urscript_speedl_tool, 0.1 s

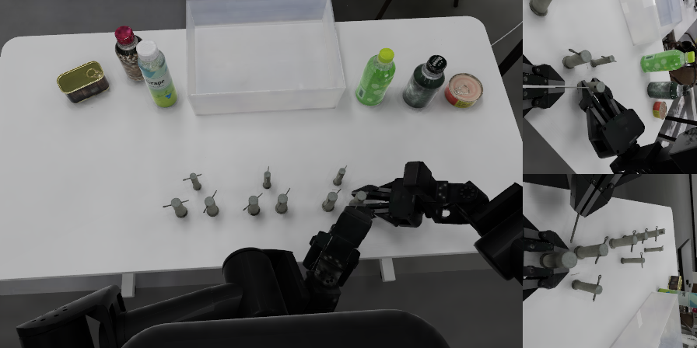R 200 817 271, -79 57 21, 26 0 97, 20. L 158 788 202, 38 65 66, 87 0 -50, 3. Camera 846, 0 93 38, 100 0 0

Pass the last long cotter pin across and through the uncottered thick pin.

speedl(in_tool([-0.005, 0.005, -0.003, 0.00, 0.00, 0.00]), a=5) # right
rq_move(255) # right
speedl(in_tool([-0.006, 0.004, 0.000, 0.00, 0.00, 0.00]), a=5) # left
rq_move(255) # left
